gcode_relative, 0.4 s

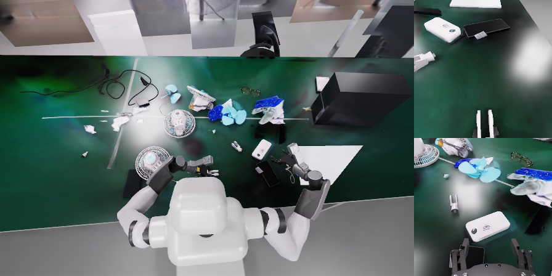R 368 -422 161, 76 33 -57, 40 -91 1, 70. L 341 -52 18, -1 -71 -71, -100 1 0, 24. Camera -81 -2 1266, 47 -3 -88, -8 -100 -1

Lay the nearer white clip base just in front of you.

T2 G91 G1 X-4.3 Y5.9 Z35.4 A0.0 B0.0 C0.0 S7.4
